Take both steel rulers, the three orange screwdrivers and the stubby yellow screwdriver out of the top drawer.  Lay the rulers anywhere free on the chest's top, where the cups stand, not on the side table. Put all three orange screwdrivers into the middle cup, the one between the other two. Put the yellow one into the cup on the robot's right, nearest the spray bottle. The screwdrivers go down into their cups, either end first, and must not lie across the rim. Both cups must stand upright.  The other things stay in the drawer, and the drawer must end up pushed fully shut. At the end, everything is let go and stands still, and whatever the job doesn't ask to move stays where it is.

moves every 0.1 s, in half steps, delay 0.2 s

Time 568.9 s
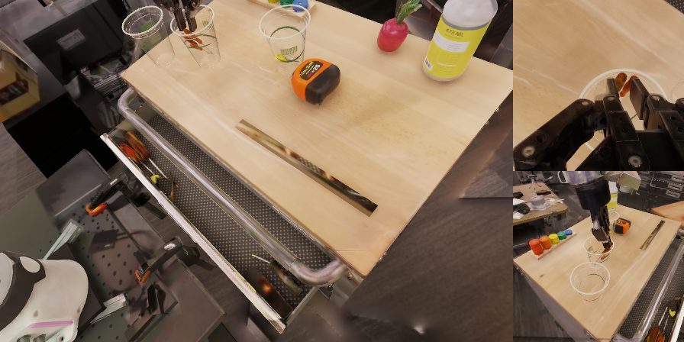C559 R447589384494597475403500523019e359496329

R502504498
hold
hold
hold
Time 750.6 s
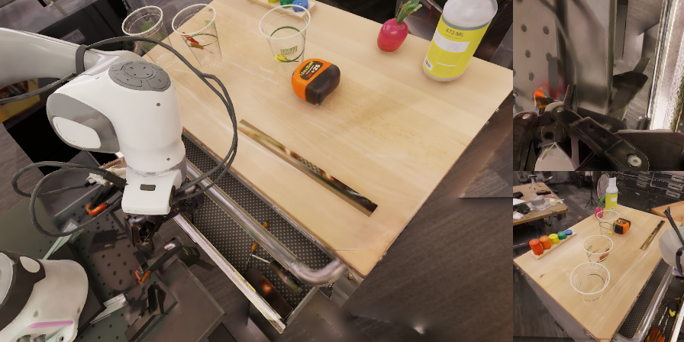C559 R426639293472590467564543564086e334536335

R513492489509500483500
R513494489509500483500
R513494489509502485500
R513496489507502486500
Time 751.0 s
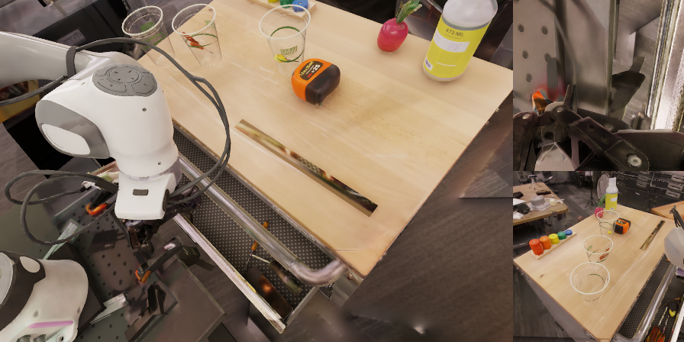C559 R427639293476592471565538566086e331535333

R511494489505502488500
R511494487503502488500
R509494485501500490500
R509494485501500490500
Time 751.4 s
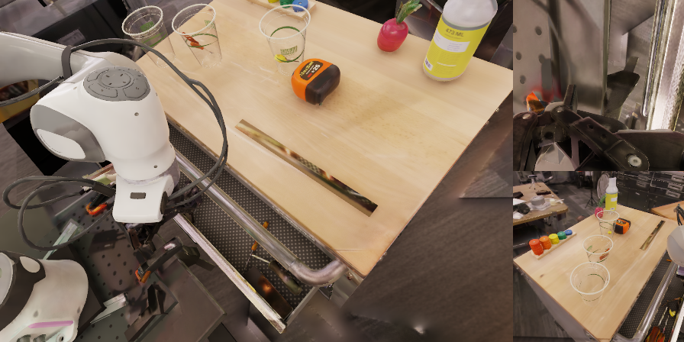C559 R427639294478594474566534567086e331535333

R509494485501500490500
R507494486501502490500
R507494484501502490500
R507494484501502492500
R507494484499502492500
R507494486499502492500
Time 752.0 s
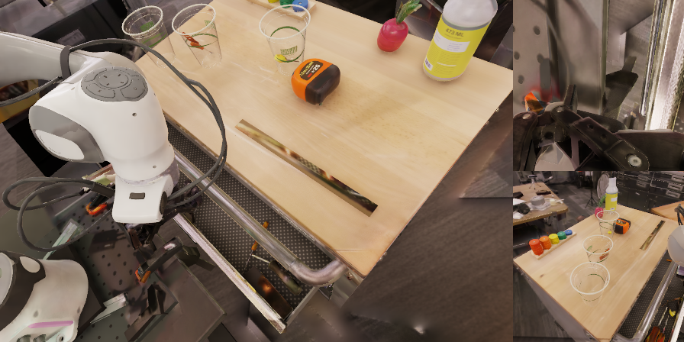C559 R427639294478594474566534567086e330535332

R507494486499502492500
R509496485501502490500
R511496487503502488500
R513498487505502488500
R513500487505500488500
R511500485505500488500
R511500485503500486500
R511500485503502486500
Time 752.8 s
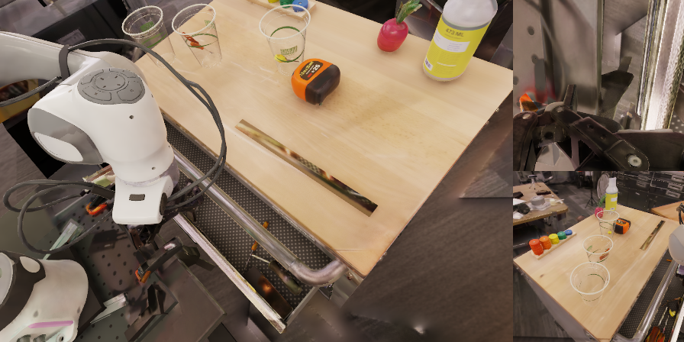C559 R428640295480595476567531568086e330535332

R511500485503502486500
R511500485503502488500
R513498485503502488500
R513498485503502488500
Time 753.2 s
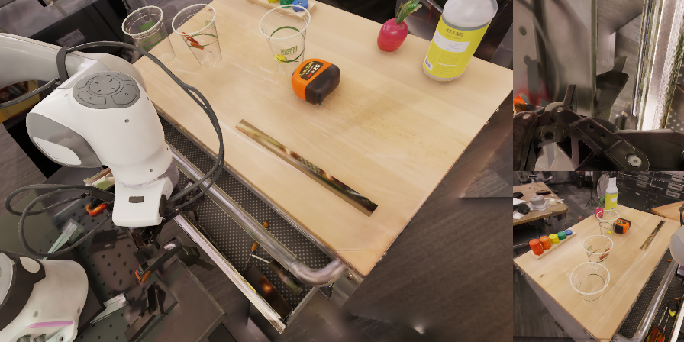C559 R429641296482596478567528568086e330535332

R513498485503502488500
R511498483501502490500
R511496483501500490500
R511496483499500490500
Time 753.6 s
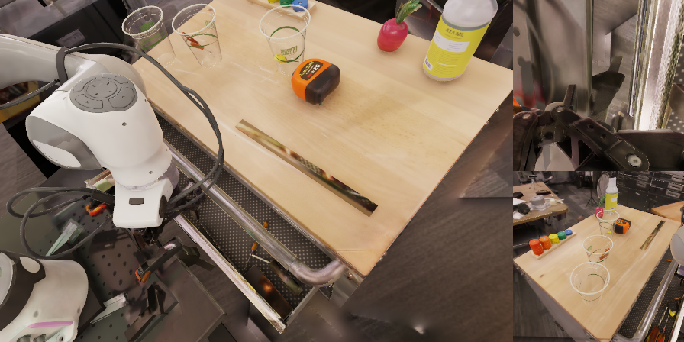C559 R430641296484597480568526569086e329535332

R509496483499502490500
R509496483499502490500
R509494483499502490500
R509494483499502490500
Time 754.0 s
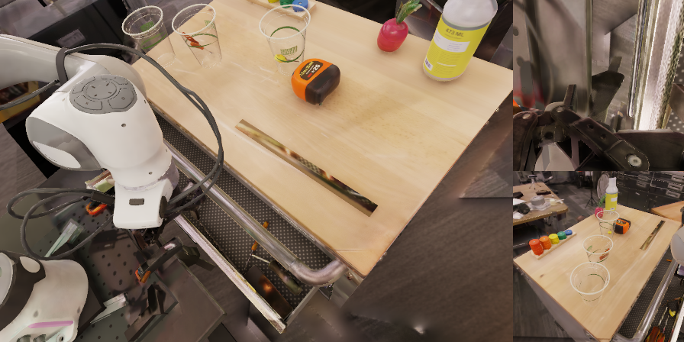C559 R430642296484597480568525569086e329535332

R509494483499502490500
R509494483499502490500
R509494483499502490500
R509494483499502490500
R507494486499502490500
R505494488499502490500
R503494488499502490500
R503496490499502492500
R501496490501504492500
R499496492501504492500
R497496492501504492500
R496496494501504492500
R496496494501504492500
R494496496501504492500
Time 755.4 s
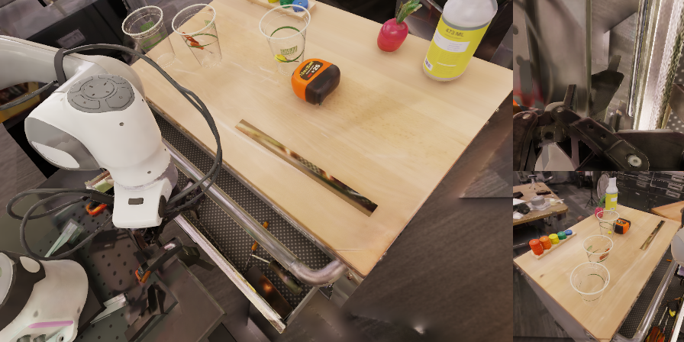C559 R430642296485597480567525570086e329535331

R494498498502504494500
R492498499502506494500
R492498501502506494500
R490498503502506494500
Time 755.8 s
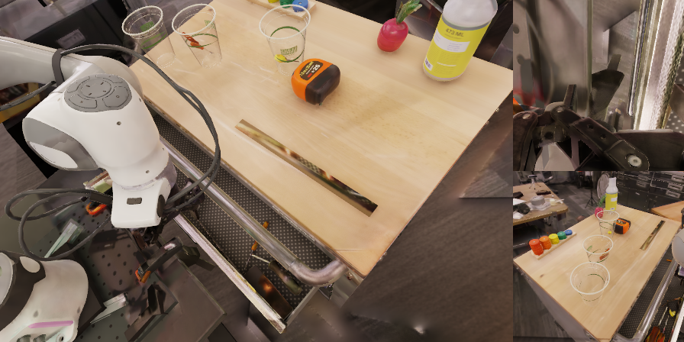C559 R430641296486597479567525570086e328535330

R490498503502506494500
R488498503502506494500
R486498505502506496500
R484498507502506496500
R483498511504506496500
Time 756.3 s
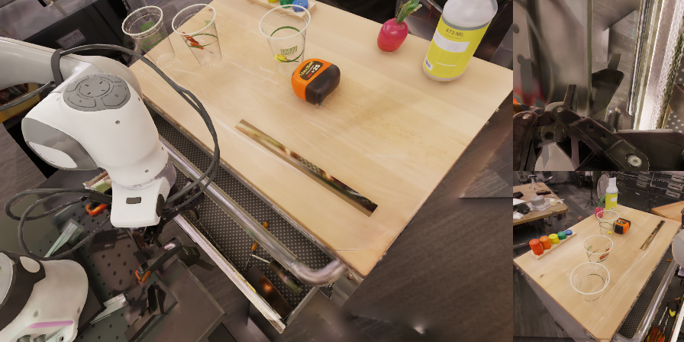C559 R430641296486597479567525570086e327535330

R479496513504506496500
R477496518506506498500
R473496520506506498500
R471496524508506499500
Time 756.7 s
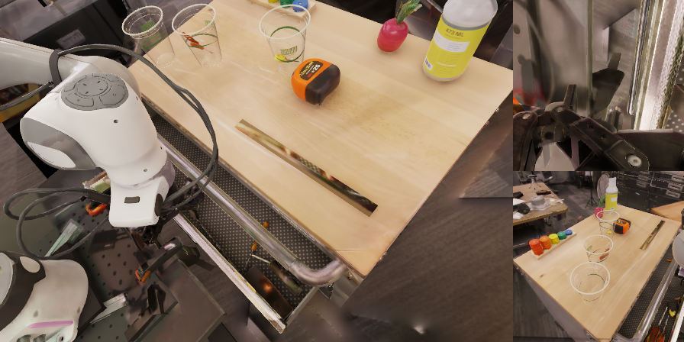C559 R430641296487597479567524570086e327535330

R474496526508506499500
R476496526508506499500
R477496523508506499500
R477496521508506499500
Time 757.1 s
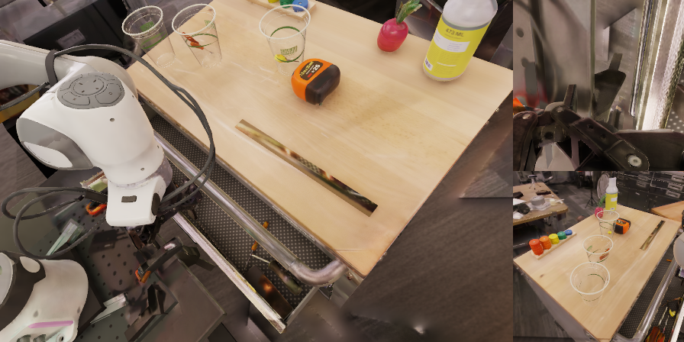C559 R429641296487597478567524570086e325535328

R479496521508506499500
R479496521508506499500
R481496521508504499500
R485498515506504500500
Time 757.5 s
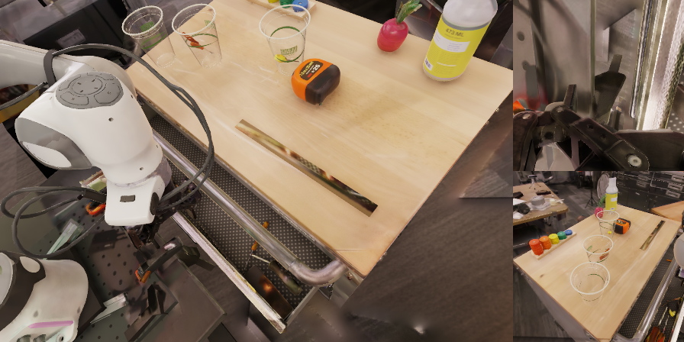C559 R428641297487597479568524569086e325534328

R493498508
R498500502
hold
R506502498
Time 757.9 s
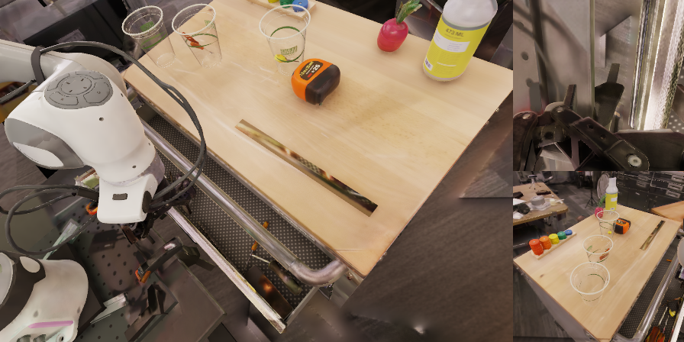C559 R425640299487598482569522569086e323531326

R506502498
R506502500
R506502500
R506502500
R506502500
R504502500
R504502500
R504502502
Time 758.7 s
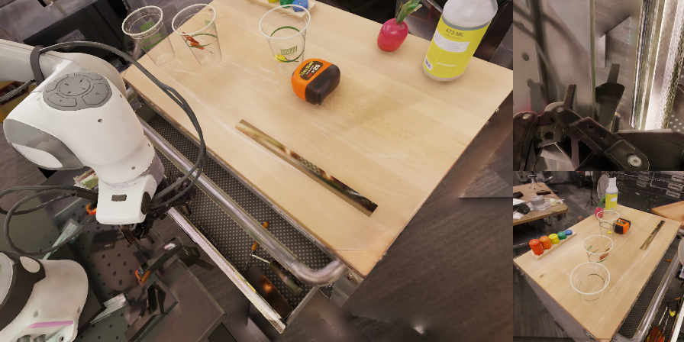C559 R425640299487598483570521568086e323531326

hold
hold
hold
R502500496
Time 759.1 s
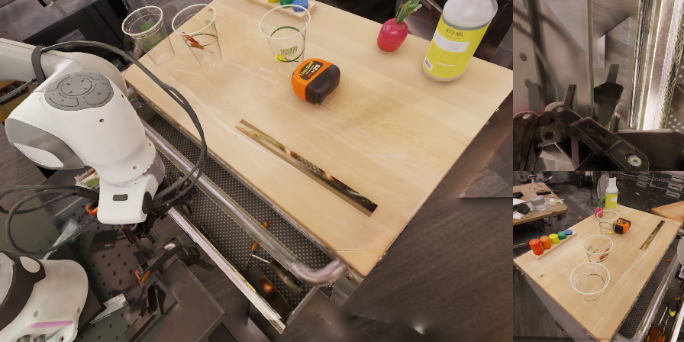C559 R426640299487598483570521568086e323531326

R502500496
R500500496
R500500496
hold
R498502498
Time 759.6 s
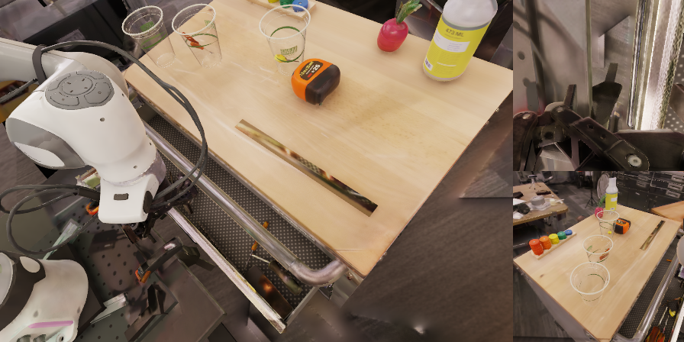C559 R426640299487598483570521568086e323531326

R496502498
hold
hold
hold
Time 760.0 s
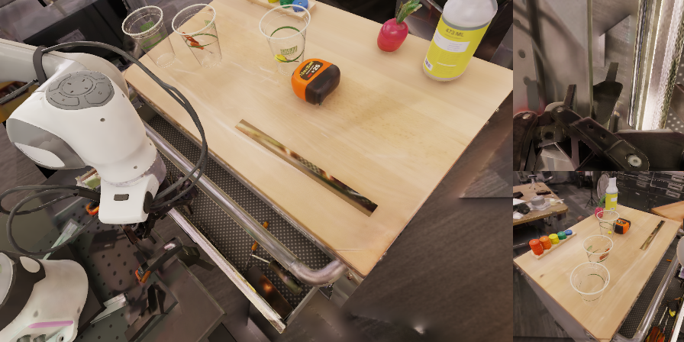C559 R426640299487598482569522569086e323531326

hold
R500488504506500500500
R505478508510500497500
R507462512516500495500
R507446514519500491500
R503424512516500493500
R495406512512500497500
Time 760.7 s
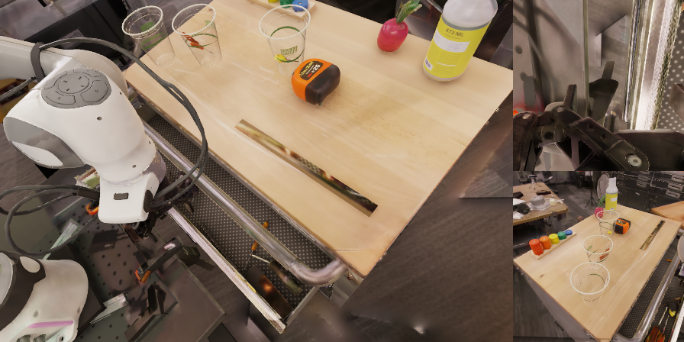C559 R428638300489598485569519570086e323530326

R497394512504496506500
R498390506499492512500
R512414497503476510492
R524438496508458507492
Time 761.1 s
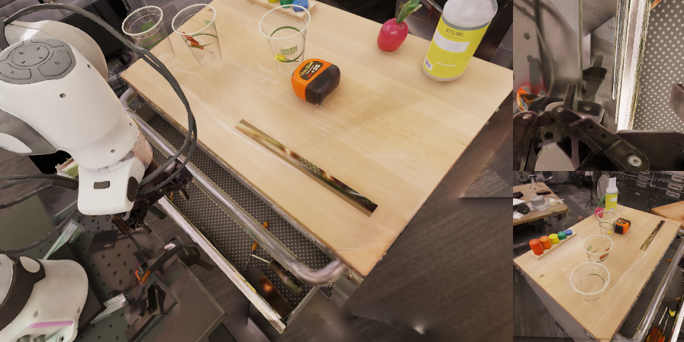C559 R430624302490599488567515572086e321526323

R536460492512446507487
R541470489512442507493
R545474489515440509488
R548474493517438509493
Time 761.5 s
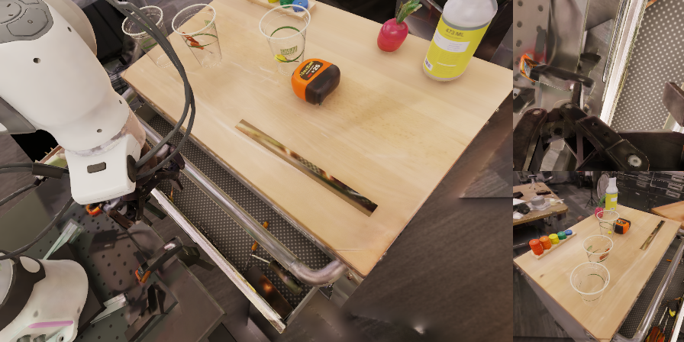C559 R435616301492599490548512587071e324524325

R546478493519438509488
R542480495521438511493
R538486496517436511488
R536488496515436511493e584440523
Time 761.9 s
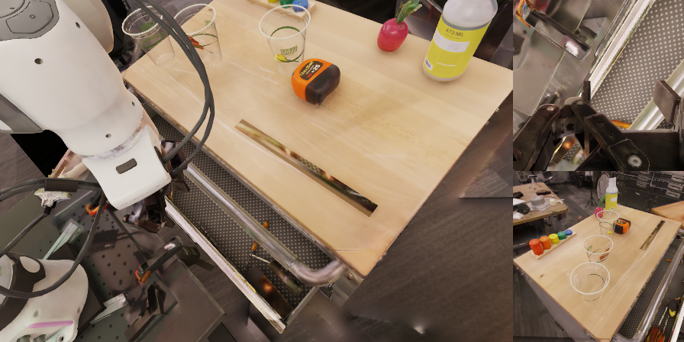C559 R443613299493600494517507598057e334522331

R534492496511436511488
R534494494507434510493
R533498490503434510488
R533502488501434510493
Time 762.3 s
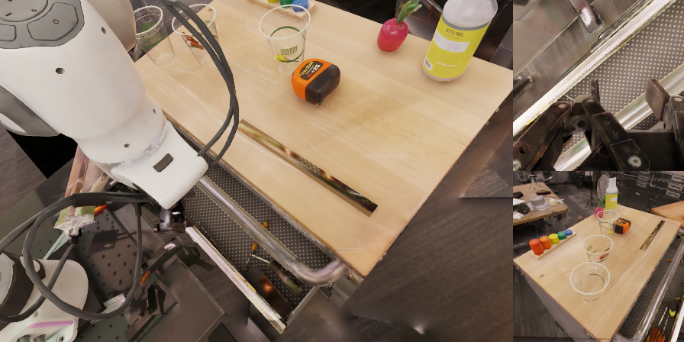C559 R448612297490599495488503599046e342518335

R533508486499434510488
R533510486499434508493
R533510486499434508487
R533510484501432508493
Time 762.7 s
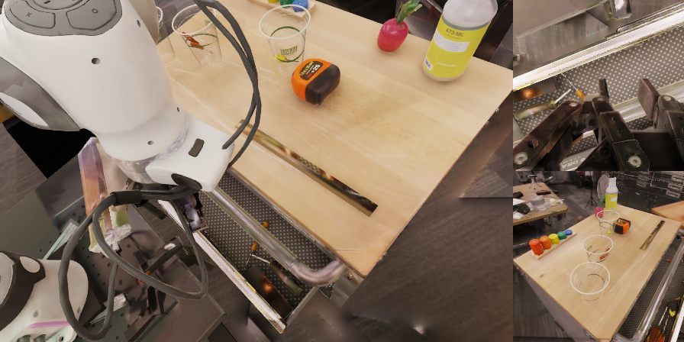C559 R453612295489599491456503590032e350516337

R523506490500452506495
R516504497502472504500
R508502501502488502500
R504500504502494502500
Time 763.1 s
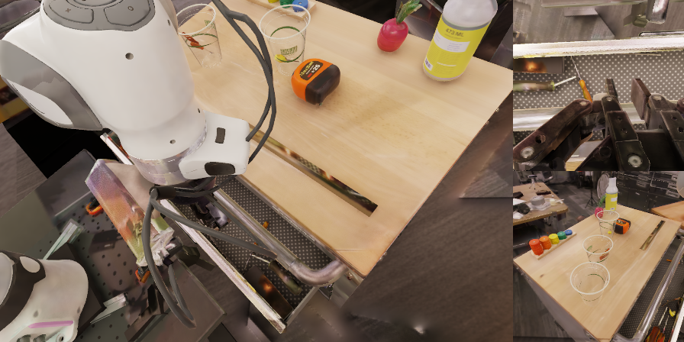C559 R456614292489598487431502573022e355515338

hold
hold
hold
hold
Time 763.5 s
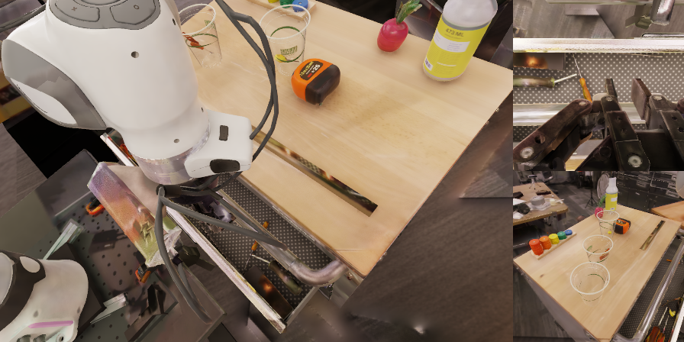C559 R457614292489598486429502570022e356514338

hold
hold
hold
hold
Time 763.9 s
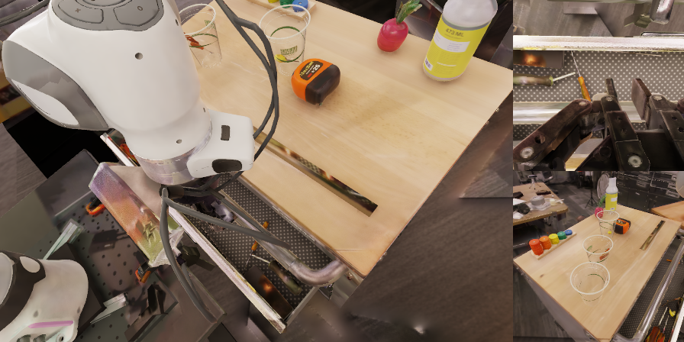C559 R457614293488599488428500570022e357510337

hold
hold
R507512492509500487500
R515526487521498477500
R519540483532496468500
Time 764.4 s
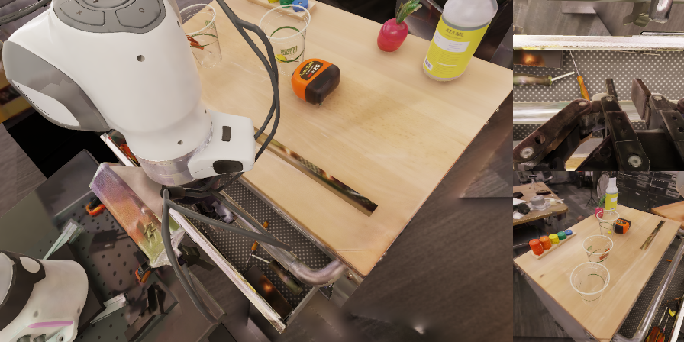C559 R457614293488599488428500570022e358510337

R515548477540494463500
R512550475540494465500
R513552477538496467500
R513552481534496470500
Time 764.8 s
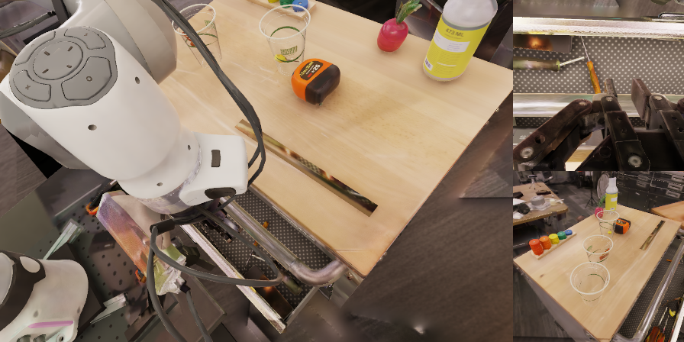C559 R461619292503600501427501568022e359508336

R513552487530496472500
R515556491527490476500
R518560495523486479500
R522562501519480483500
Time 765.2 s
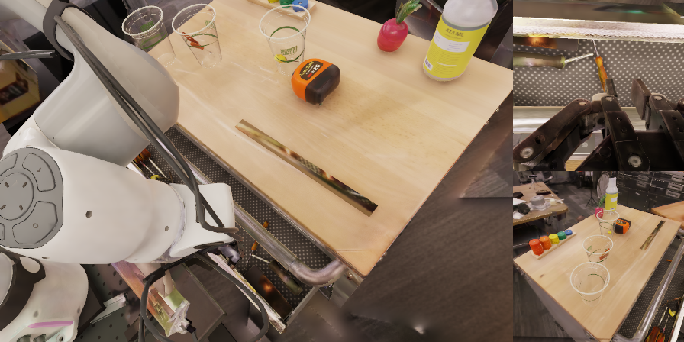C559 R464627289518596520426500567022e369506336

R525558508519476485500
R527544510515478487500
R527536508513478487500
R524530506511480487500
